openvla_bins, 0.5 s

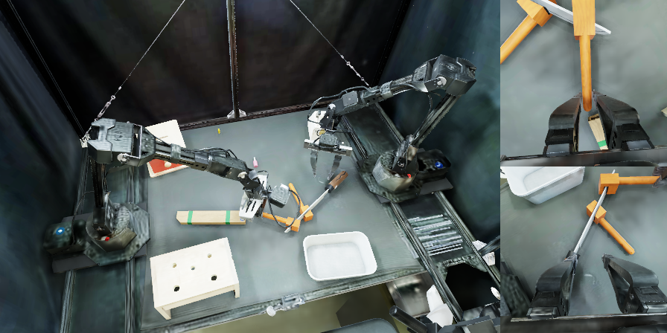R 238 29 1015, -15 97 20, -95 -20 25, 38. L 33 150 982, 29 65 70, -34 76 -56, 14. Camera 905, -1 -61 -79

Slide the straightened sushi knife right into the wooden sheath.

157 133 136 144 164 169 165 128 128 128 128 128 128 0
